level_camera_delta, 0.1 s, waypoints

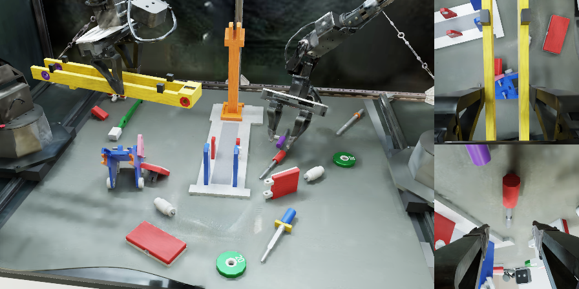R 146 533 802, -27 88 -40, 84 1 -55, 36. L -166 339 707, 23 97 -8, -35 1 -94, 47. Camera 587, 0 56 83, 100 0 0

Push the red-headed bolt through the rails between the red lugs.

R501512500500501499499 L500500500500501500457
